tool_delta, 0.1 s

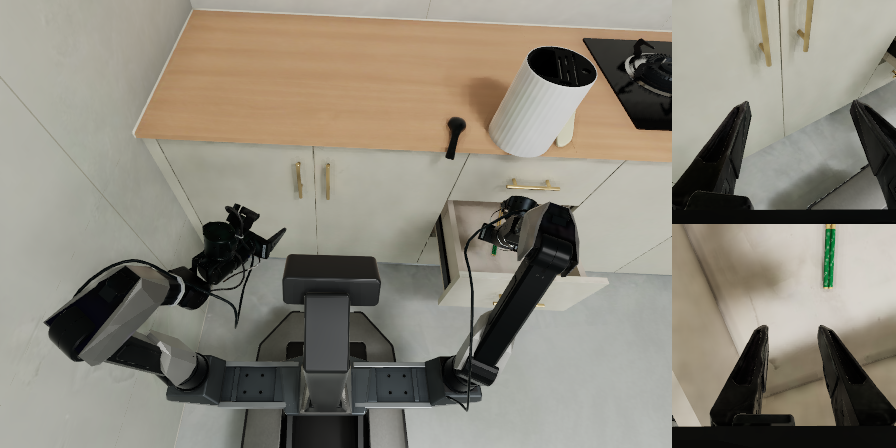R 492 911 539, 16 88 44, 93 3 -38, 39. L -143 725 461, 48 34 81, 86 -1 -51, 74. Camera 836, 2 84 54, 100 -3 0

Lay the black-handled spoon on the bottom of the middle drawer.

R520463429501505497501 L500500500500500500501
